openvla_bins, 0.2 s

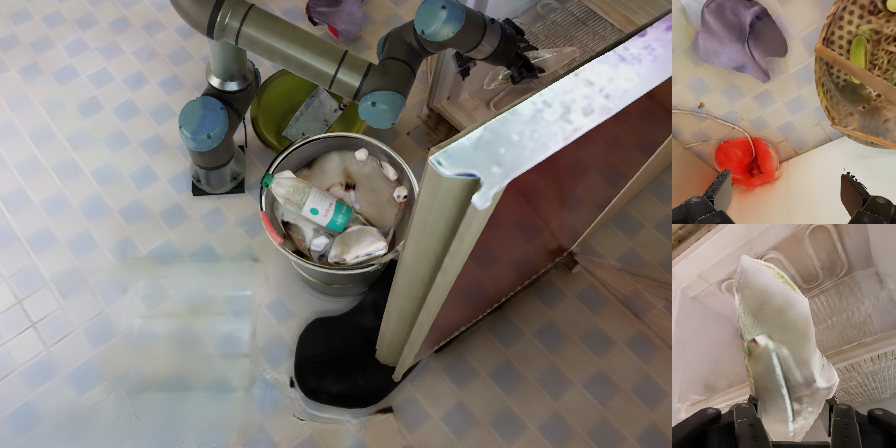R 407 -331 1184, 78 7 63, -16 -94 30, 47. L 15 -964 1479, 50 37 79, -8 -88 46, 87. Camera 1339, 0 -44 -90

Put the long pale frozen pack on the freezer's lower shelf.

150 85 133 125 129 79 20 128 128 128 128 128 128 254
